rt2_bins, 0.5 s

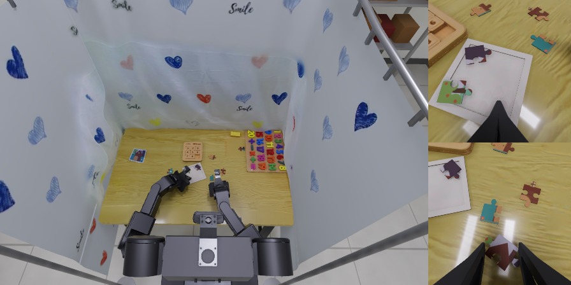R 432 -33 35, 65 11 -75, 17 -99 0, 39. L 473 119 15, 48 -58 -66, -77 -64 0, 0. Camera -145 -12 1288, 56 0 -83, 1 -100 1

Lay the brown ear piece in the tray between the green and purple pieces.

0 130 128 123 129 127 128 166 128 128 128 128 128 128 255
